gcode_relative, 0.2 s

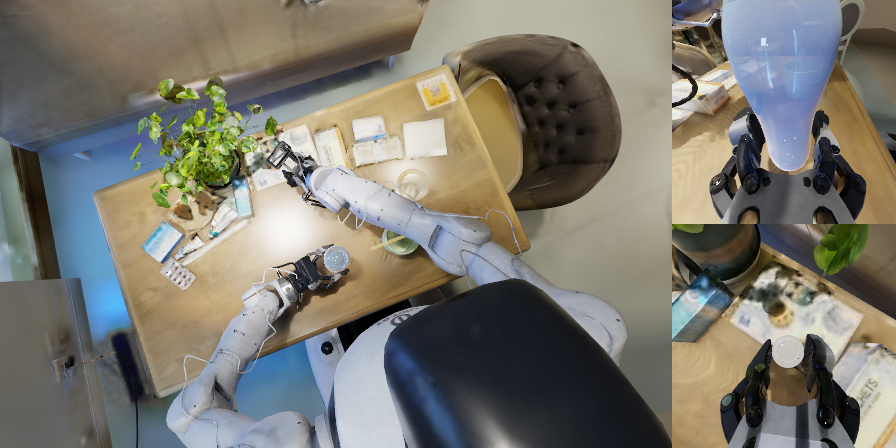R 570 85 57, 62 39 -68, 53 -85 -1, 43. L 265 51 83, 17 -98 -7, -99 -17 0, 67. Camera 247 65 1136, 10 -4 -99, -37 -93 0

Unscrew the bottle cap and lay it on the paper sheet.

T1 G91 G1 X2.5 Y1.4 Z-9.7 A0.0 B-0.3 C-1.0 S0.0
T2 G91 G1 X0.0 Y0.0 Z0.0 A0.0 B0.0 C0.0 S26.8
